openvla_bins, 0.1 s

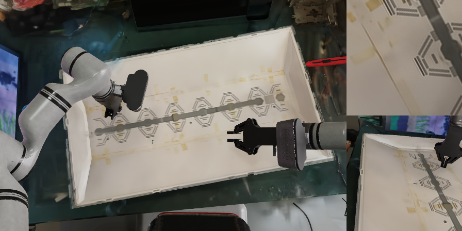R 155 55 760, -71 5 70, 0 -100 7, 13. L -167 -22 872, 1 21 98, -30 93 -20, 3. Camera 867, -5 -24 -97

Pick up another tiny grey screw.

128 128 128 128 128 128 50 128 127 126 128 128 129 0
